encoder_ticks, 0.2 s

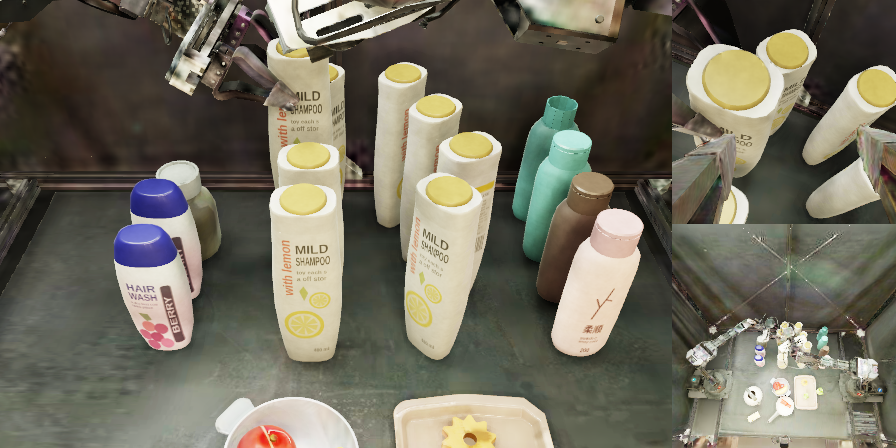R joints -9 10 -16 -52 74 58, 227 -10 341, 80 22 -56, 38 -90 19, 52. L joints 51 6 9 -66 54 91, 276 43 252, -10 -87 -49, 99 -13 3, 39. Camera -303 -12 577, 75 2 -66, 1 -100 -1
1950,2160,1862,1458,2888,2712,52,2630,2121,2154,1301,2663,3082,39

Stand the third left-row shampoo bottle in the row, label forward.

1930,2204,1778,1511,2940,2720,52,2629,2166,2173,1229,2655,3156,0
